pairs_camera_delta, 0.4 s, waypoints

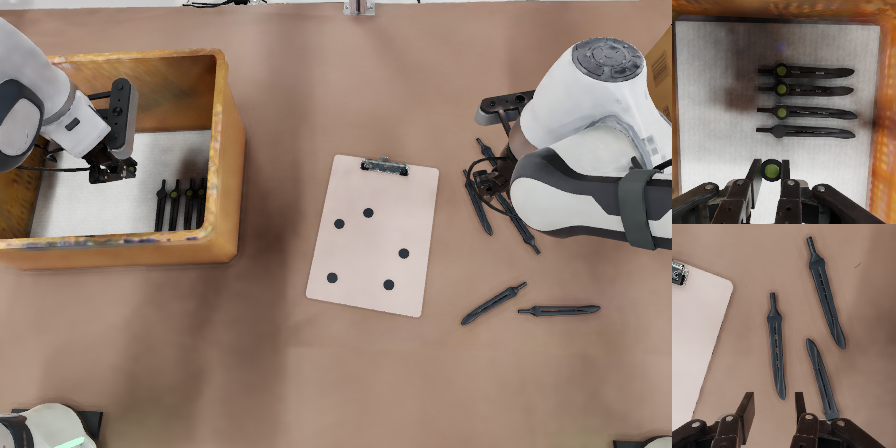R 289 -53 793, 3 34 94, 98 -19 4, 38. L -381 -102 822, 10 33 94, 5 94 -34, 20. Camera 853, -6 -33 -94

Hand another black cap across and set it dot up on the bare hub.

R: position x=-1 y=+26 z=+78 rotation rx=+0.3 ry=+1.1 rz=-2.6 grip=+1 | L: position x=+13 y=+31 z=+87 rotation rx=+0.5 ry=-1.7 rz=+3.1 grip=-20
